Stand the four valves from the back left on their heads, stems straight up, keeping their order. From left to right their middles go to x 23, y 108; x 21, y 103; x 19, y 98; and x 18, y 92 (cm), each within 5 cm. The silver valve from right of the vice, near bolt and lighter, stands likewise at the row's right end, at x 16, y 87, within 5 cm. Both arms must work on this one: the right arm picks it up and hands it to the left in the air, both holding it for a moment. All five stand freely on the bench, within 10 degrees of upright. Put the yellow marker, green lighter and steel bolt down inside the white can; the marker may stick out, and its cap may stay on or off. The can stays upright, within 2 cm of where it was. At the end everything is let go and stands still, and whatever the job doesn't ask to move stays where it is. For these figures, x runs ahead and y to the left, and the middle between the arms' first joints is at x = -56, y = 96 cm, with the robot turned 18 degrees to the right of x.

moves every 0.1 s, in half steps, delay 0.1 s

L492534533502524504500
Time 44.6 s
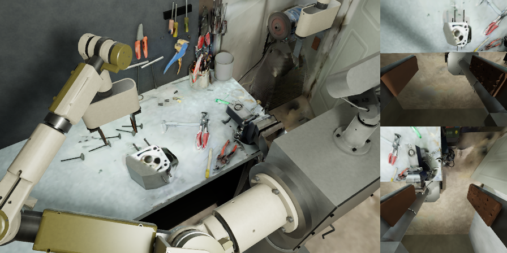C552 R607666473501600497587501549084 L446666373501600499587500550084

L486564571507550509500
L484582586506560510491
L483588592506566510491
L485590593506568510492
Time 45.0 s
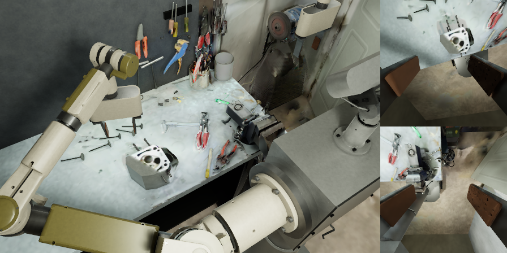C552 R607666473501600497587501549084 L442682390495600505600505507076

L485592593506566510494
L485594593506566510493
L485592593506566510494
L486592594507566509493
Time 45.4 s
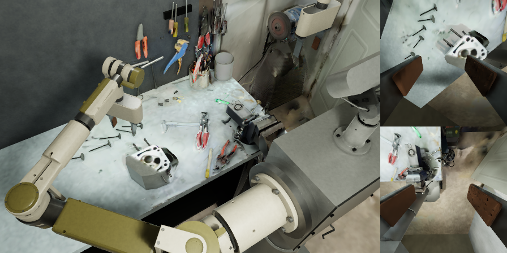C552 R607666473501600497587501549084 L438702411492599514589514457067

L485594593507566509495
L486592591507566511493
L486592594507564511494
L486590594506564510493
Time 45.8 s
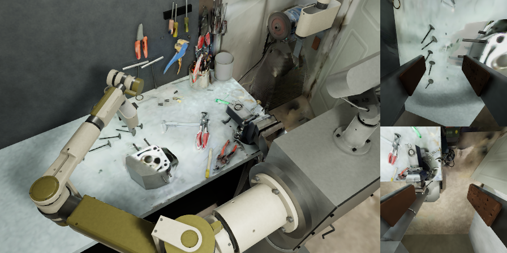C552 R607666473501600497587501549084 L433723431494597523555523420057

L488590595507566509495
L488590595507566509493
L484590595506564510494
L492576572505542508500
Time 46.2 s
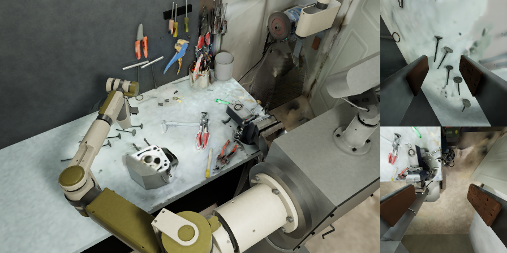C552 R607666473501600497587501549084 L428743451500596529505529405048

L505564547503522502500
L504540528502510501500
L504518514
L504504509
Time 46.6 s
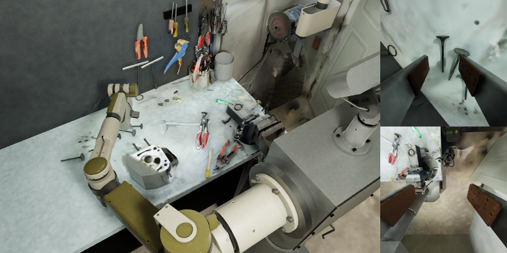C552 R607666473501600497587501549084 L429753457502595530496530405048

L503498506
L501496505
L502496504
L501496505
L501498503
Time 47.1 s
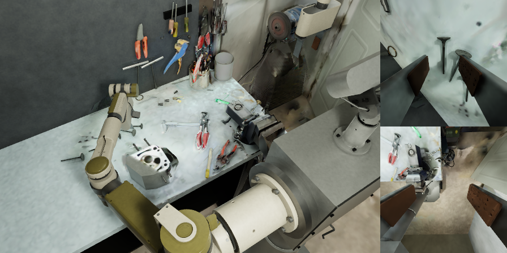C552 R607666473501600497587501549084 L429753457502595530496530405048

hold
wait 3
L508506502497502501484
L514512504495502501484
L518514506493502500480
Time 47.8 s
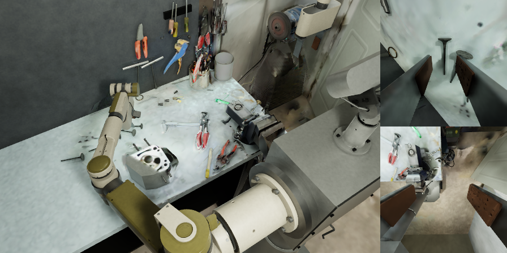C552 R607666473501600497587501549084 L430754458502596529496529404033

L518516506493502500484
L509520508497500501493
L507526509
L503526506
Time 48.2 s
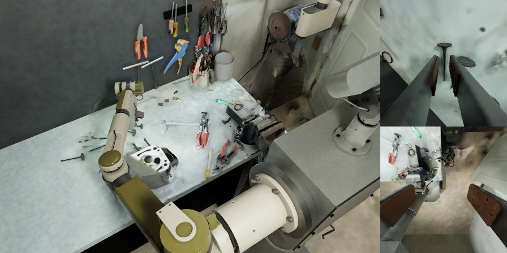C552 R607666473501600497587501549084 L432758459501597526495526404016

L505524508
L503524506
L503524506
L504520505
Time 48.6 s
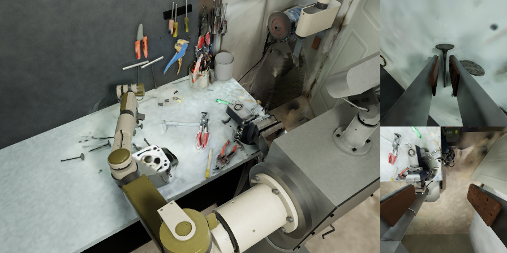C552 R607666473501600497587501549084 L432763461501597526495526404016

L503516502
L502508501500502500484
L502502501500502500484
hold
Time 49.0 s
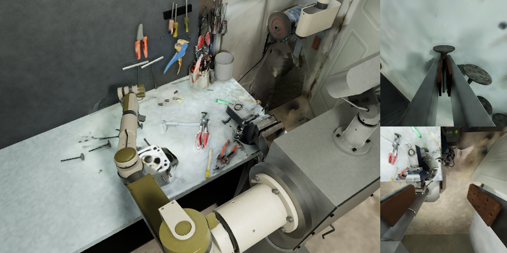C552 R607666473501600497587501549084 L433765461501597526494526404005

hold
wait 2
L528496503505484487507
L554492506514470473500
L558492508513466461500
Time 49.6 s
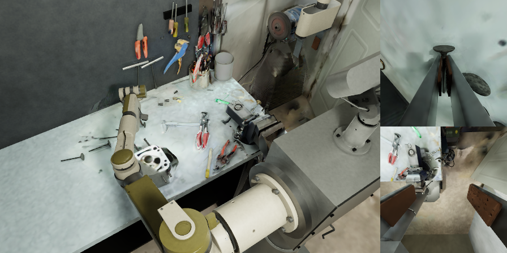C552 R607666473501600497587501549084 L439764463508595532508531405005

L549496511509462454500
L542496515508464451500
L534496513509466450500
L523498509508468447500
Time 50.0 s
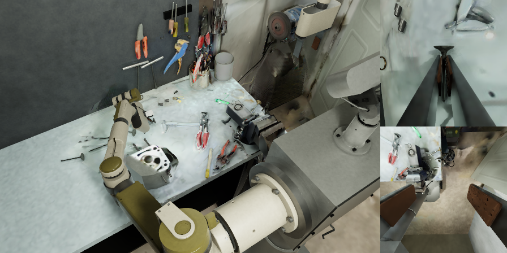C552 R607666473501600497587501549084 L450763466532584544544528415005

L511500502507470448500
L499500490505474452500
L484502476502482457500
L486482485497498498500
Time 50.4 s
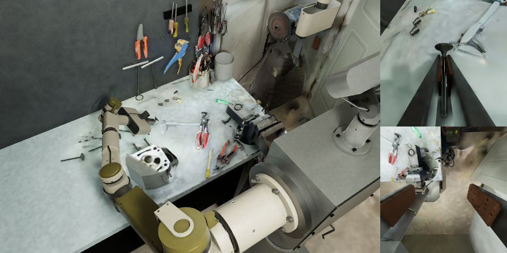C552 R607666473501600497587501549084 L449763464551566554566510426005

L495464497491514539500
L501468498489524554500
L496488502490526561500
L496494507490530564500
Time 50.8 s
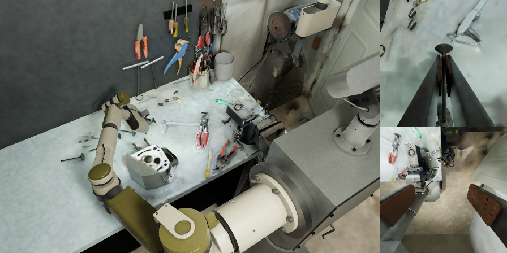C552 R607666473501600497587501549084 L448759462529586542550524416005

L498496508488532567500
L502496508488530567500
L502496508488528567500
L502496508486528566500
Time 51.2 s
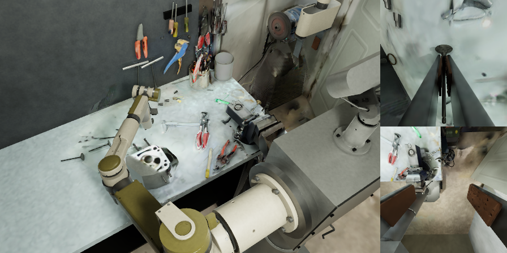C552 R607666473501600497587501549084 L446757464488594531513532406005

L504498509486530566500
L506498510487530569500
L508498507486530566500
L503498506486530566500
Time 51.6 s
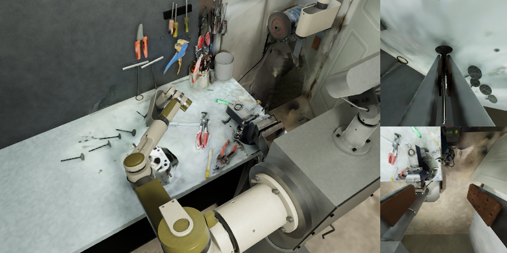C552 R607666473501600497587501549084 L445756466447580529477519405005

L508500507487528565500
L508516502491518543500
L506528501495512525500
L504526500497506512500
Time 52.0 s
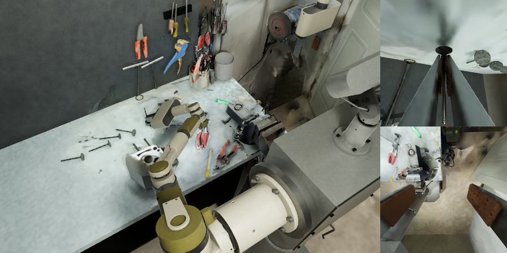C552 R607666473501600497587501549084 L444758467427559533459501409005

L500524500
L503514499
hold
hold
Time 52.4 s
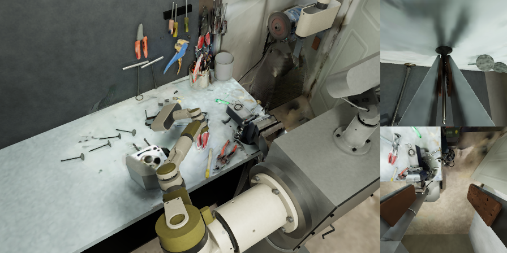C552 R607666473501600497587501549084 L445761467426559534459500409005

hold
hold
L500500500500500500514
L500502500500500500509
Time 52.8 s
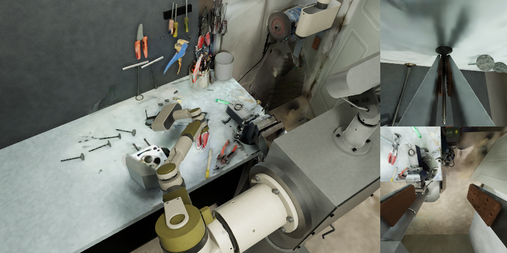C552 R607666473501600497587501549084 L445761467426559534459500409014

hold
hold
hold
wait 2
L525474489500500500508
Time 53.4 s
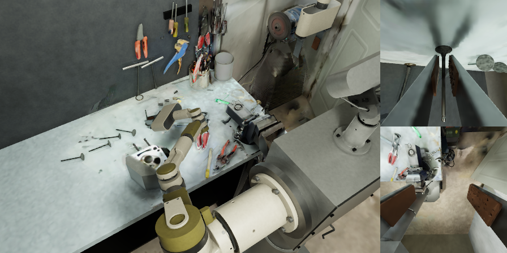C552 R607666473501600497587501549084 L445761467426559533459500409014

L550448478500500500508
L534432481499500495506
L514422485496500491500
L487398487496498484500
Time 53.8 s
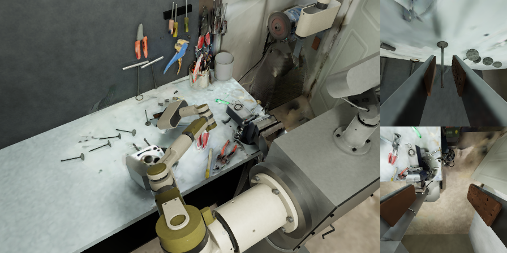C552 R607666473501600497587501549084 L453749462428562532459500409025

L469382486494498478500
L447396480490496469500
L436418474488494458500
L445448479493494465500
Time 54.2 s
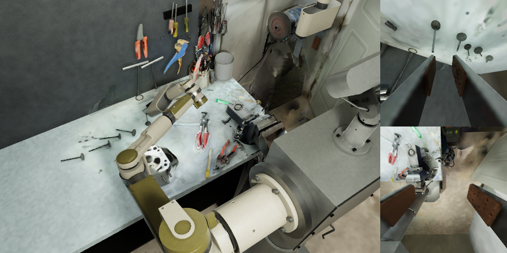C552 R607666473501600497587501549084 L444729457446580524462502407025

L452478483494494475500
L454518480489496471506
L449542477490494466506
L449578477490494469513
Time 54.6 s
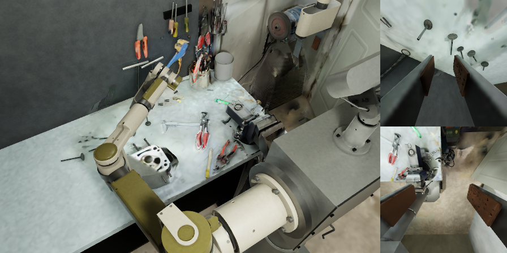C552 R607666473501600497587501549084 L435731453465592517466504406031

L458610480491496472512
L469598486494496483506
L480576495498496492500
L490546501
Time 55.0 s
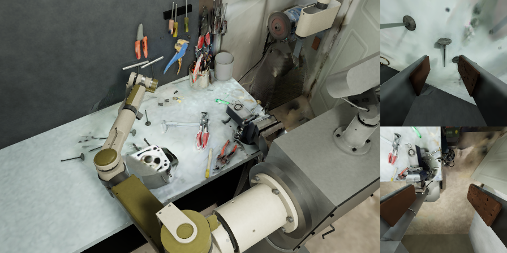C552 R607666473501600497587501549084 L427750451478597513469505405045

L497524501
L499510502
hold
hold
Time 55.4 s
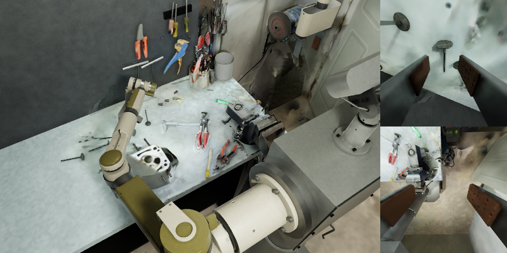C552 R607666473501600497587501549084 L427753451478597512470505405045

hold
L497514501500502493487
L495528501501502487487
L493532500501498487482
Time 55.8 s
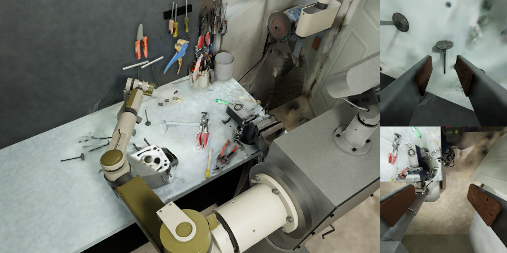C552 R607666473501600497587501549084 L426756451483598513469507405034

L493534500501500487485
L496534502501500491491
L498536503500498493494
L500526504
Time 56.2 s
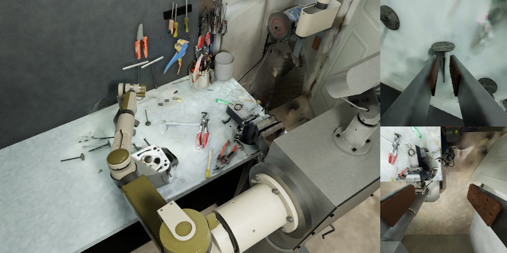C552 R607666473501600497587501549084 L425763452491599513470510405016

L501516503
L502508501500500500484
L500502500499500502485
hold
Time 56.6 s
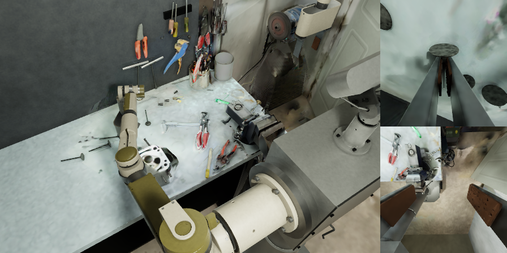C552 R607666473501600497587501549084 L425765452492599513470510405005

hold
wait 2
L508498514512488484507
L518496529524474470500
L520494521524464463500
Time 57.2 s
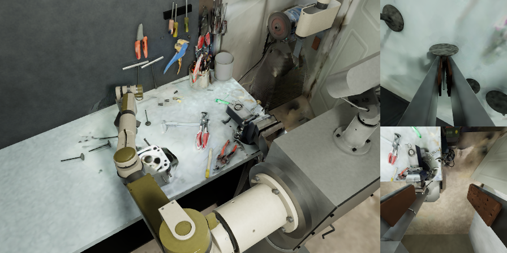C552 R607666473501600497587501549084 L427765456501598522481522404005

L523494511524460456500
L521494496517456452500
L517496480509454450500
L509494480505458447500
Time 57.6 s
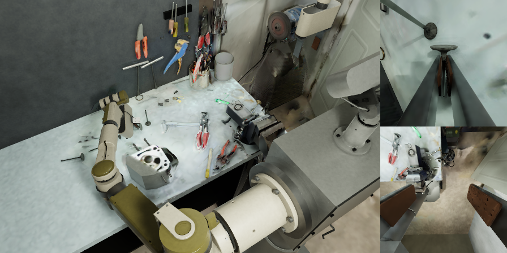C552 R607666473501600497587501549084 L434763457525588540523534409005

L502490480503460448500
L495494492507460448500
L487502499513460447500
L483504506514462453500
